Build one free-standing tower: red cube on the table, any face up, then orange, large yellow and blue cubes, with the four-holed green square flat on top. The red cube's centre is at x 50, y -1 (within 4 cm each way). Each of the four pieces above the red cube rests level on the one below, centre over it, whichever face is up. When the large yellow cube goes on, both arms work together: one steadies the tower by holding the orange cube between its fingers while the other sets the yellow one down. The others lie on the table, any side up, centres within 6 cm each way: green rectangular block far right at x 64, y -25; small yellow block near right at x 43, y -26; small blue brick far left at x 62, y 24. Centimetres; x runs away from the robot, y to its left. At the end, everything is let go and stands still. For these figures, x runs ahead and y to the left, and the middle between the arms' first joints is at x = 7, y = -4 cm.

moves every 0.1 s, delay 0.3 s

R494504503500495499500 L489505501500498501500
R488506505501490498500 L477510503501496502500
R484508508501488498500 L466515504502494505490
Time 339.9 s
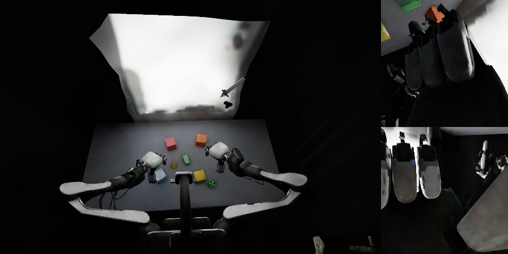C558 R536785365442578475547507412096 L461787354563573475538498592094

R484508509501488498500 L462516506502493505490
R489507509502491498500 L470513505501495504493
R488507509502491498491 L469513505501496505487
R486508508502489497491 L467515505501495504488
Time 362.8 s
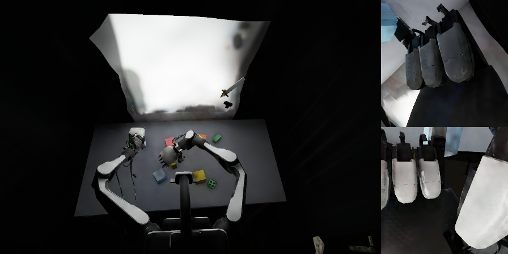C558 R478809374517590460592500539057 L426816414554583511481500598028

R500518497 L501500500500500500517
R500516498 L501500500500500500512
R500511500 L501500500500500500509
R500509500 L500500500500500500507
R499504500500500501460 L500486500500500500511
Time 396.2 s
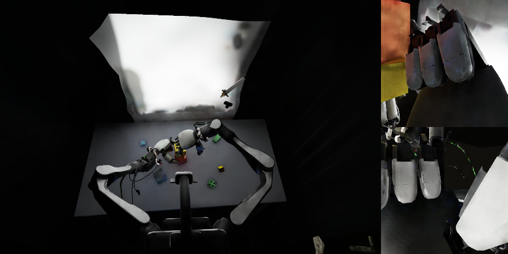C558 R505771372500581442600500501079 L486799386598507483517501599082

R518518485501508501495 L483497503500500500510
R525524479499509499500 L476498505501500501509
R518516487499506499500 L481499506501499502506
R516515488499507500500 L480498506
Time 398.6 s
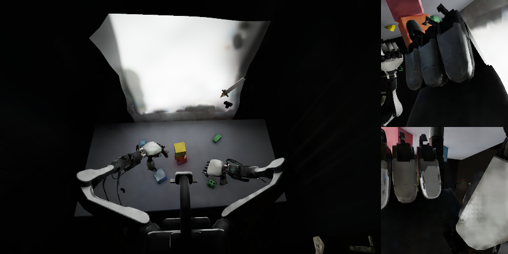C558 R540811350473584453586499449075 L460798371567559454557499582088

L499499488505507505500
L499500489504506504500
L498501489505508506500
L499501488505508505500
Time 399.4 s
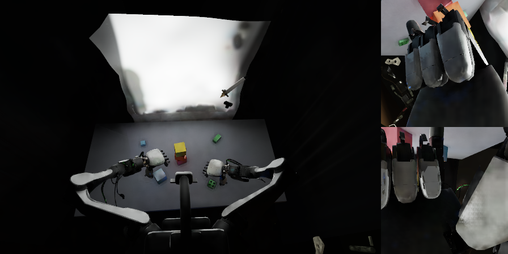C558 R539811350472583452586499449075 L459799361540578453577499564088

L499501491504505504500
L499502492504505503500
L499501494501503501500
L500500497
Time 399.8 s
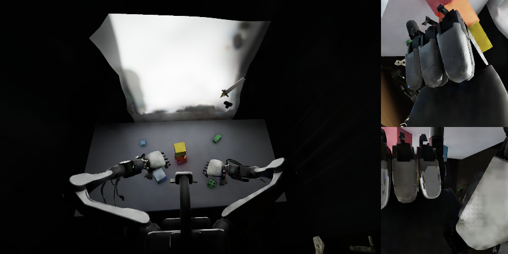C558 R539811350472583452586499449075 L459799358534582454581499558088

hold
hold
hold
L500509500
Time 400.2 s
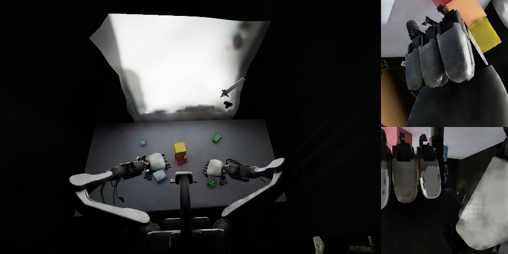C558 R539811350472583452586499449075 L458800357530584455583500556088

L501518500
L501523498
L501523498
L501517499
L501514499
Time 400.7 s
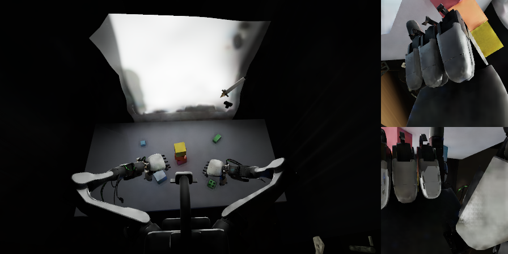C558 R539811350472583452586499449075 L458803357530584455583500556088

L501507499500500500460
L501503499500500500460
L501501500500500500460
L500501500500500500460
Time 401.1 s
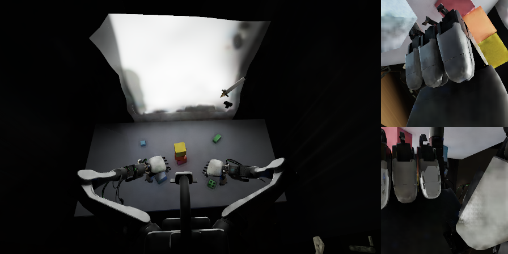C558 R539811350472583452586499449075 L458809357530584455583500556084

L501501500500500500460
L500501500500500500460
L500500499500500500460
L500500500500500500460
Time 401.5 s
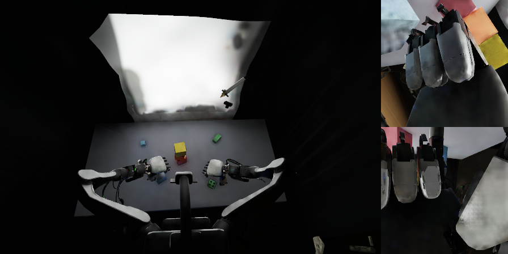C558 R539811350472583452586499449075 L458810356530584455583500556050

L500489500
L500477501500502500490
L502464505501503499490
L503456511502504499490
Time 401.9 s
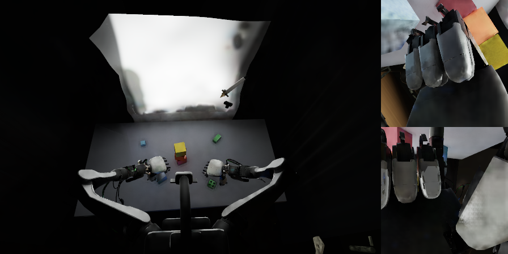C558 R539811350472583452586499449075 L458809356530584454583500556050

L505450516502504499490
L508446522503503498490
L513445527505502498490
L516446528505502498490
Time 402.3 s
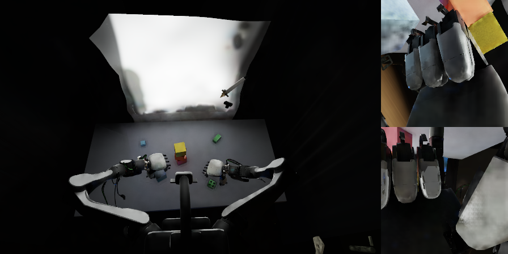C558 R539811350472583452586499449075 L460797356528582450586502551050

L521447530504502498490
L526449530504502498490
L533453531504502498490
L537457530503502499490
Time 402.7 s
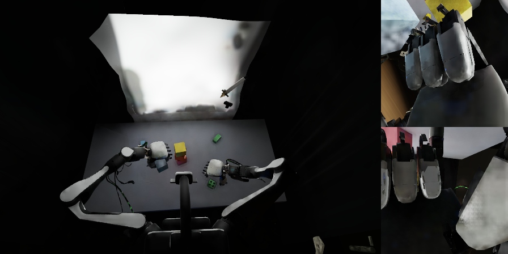C558 R539811350472583452586499449075 L464777365527582450587501549050

L536469527502501500490
L535478524
L531485520501500500490
L519491512
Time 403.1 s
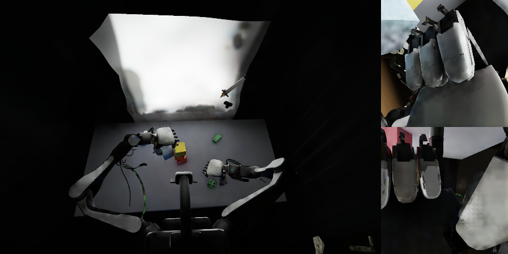C558 R539811350472583452586499449075 L474761376528583451587499549050

L516500508501499500490
L515506508
L514508508501499501490
L513507506
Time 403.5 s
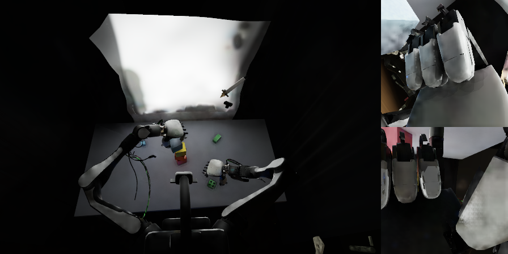C558 R539811350472583452586499449075 L484756383528583452587499549050

L509504504500499501490
L504506502
L502507501
L500508500
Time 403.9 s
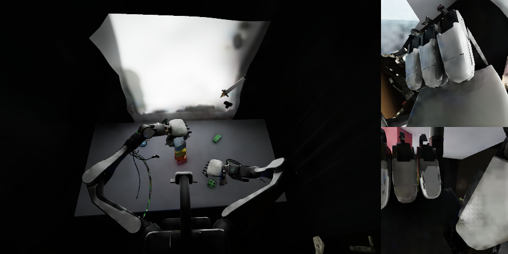C558 R539811350472583452586499449075 L489758385528584453586500551050

L500508500
L501507500
L500507500
L500504500
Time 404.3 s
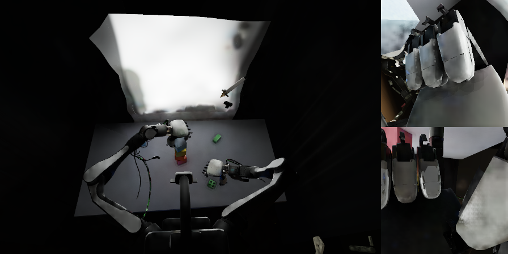C558 R539811350472583452586499449075 L489761386528584453586500551050

hold
hold
hold
R496505494 L501502501
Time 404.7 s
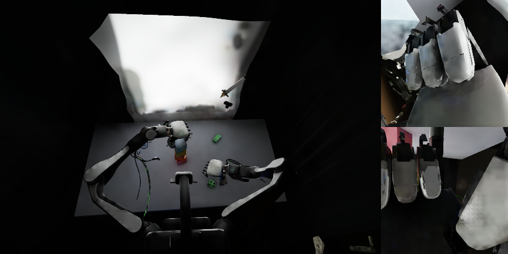C558 R539811350472583452586499449075 L489763386528584453586500551050

R492510489 L501505501
R491513486 L500505501
R490513485 L500504500
R493512489 L500502501500499500532
R495510492 L500501500500500500532
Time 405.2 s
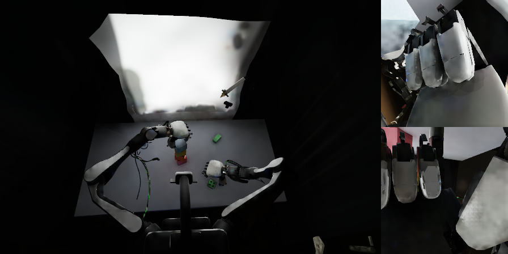C558 R538814349472584454586500449075 L489764386528584453586500551050

R497505495500500500460 L500500500500500500524
R499503496500500500460 L500500500500500500515
R501503496499500499460 L500500500500500500510
R502503497499500498460 L500500500500500500507
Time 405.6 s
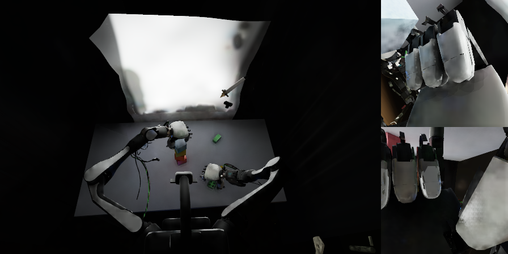C558 R536817346471584454586501449069 L489765386528584453586500552064

R502503497499499498464 L500500500500500500506
R502503497499499499464 L500500500500500500505
R502502499499500499464 L500500500500500500505
R501502498 L500486500500500500512
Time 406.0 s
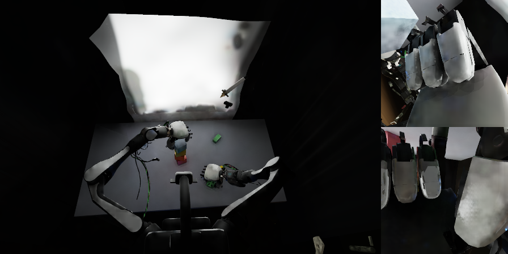C558 R535817346471584454586502448041 L489765386528584453586500552071

R501502497 L500471500500500500512
R501490498 L489464508501497499500
R500478499499498500490 L477466515501495499500
R497471502500496501490 L467487519500493499496
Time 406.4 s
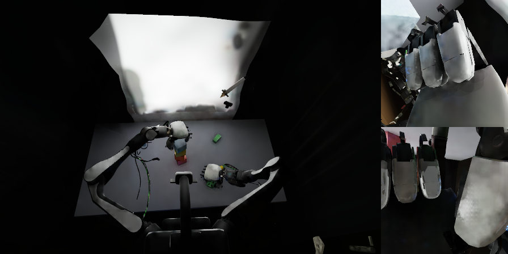C558 R535817346471584454586501448041 L489763386528583452585501552076

R494467510502497503490 L463503520500492499500
R493467511502497503490 L463513518498493500500
R495476508502498503490 L474510512498495500500
R492474510502498503490 L476513513499495500500
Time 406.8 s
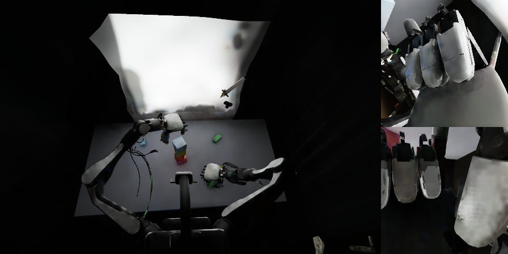C558 R535811345474582449587498452041 L482753391532584456582498557080

R489469510501497503490 L475517514499495499500
R486462515503496504490 L471521516499493500500
R491472512502497503490 L476516512499494500500
R490473513502498502490 L478517511499494500500
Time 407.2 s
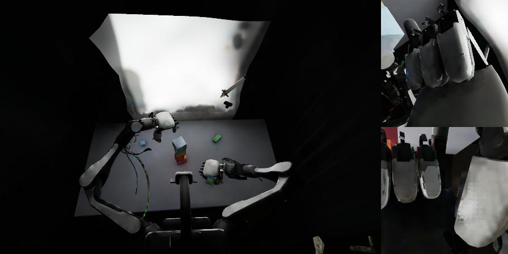C558 R533803347475581447589498455041 L471758396535583456579499561080

R488469513501497502490 L478521512499494499500
R484463517503496503490 L476525513499494500500
R483463517502496503490 L480524510499495501500
R482465518502496503490 L486522508499495500500
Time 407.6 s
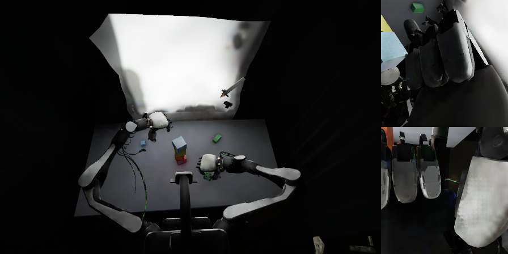C558 R529792350477580445591498459041 L463765400539582458575499567080

R482466517502496503490 L490520506499496500500
R481467516502495502490 L494513503
R481468516502495502490 L497505501
R480469517501495501490
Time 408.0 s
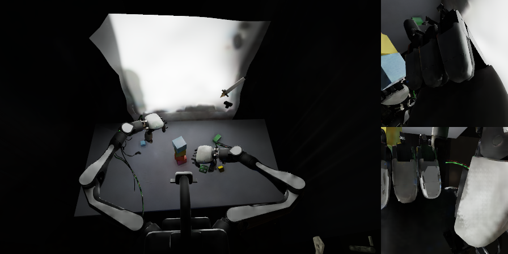C558 R522779356476580445592500461041 L456773404541582460570499571079

R488481510500497501490
R488482511501497500490
R486479512500497499490
R480472518502497500490
